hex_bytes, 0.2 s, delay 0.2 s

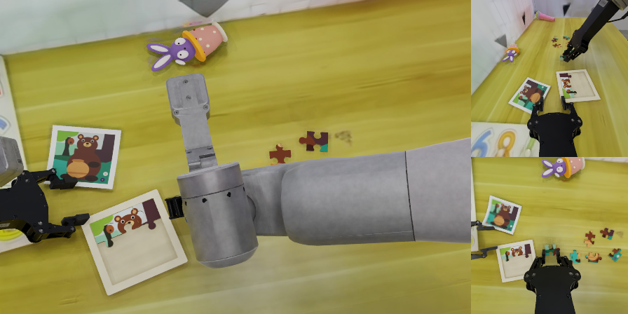R -44 848 321, -11 90 41, 97 0 26, 27. L -213 867 321, 76 57 32, 38 1 -93, 46. Camera 886, 0 91 41, 100 0 0

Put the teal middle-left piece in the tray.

77A5EE7EE84A7F0794AFD8008008008008008005D4
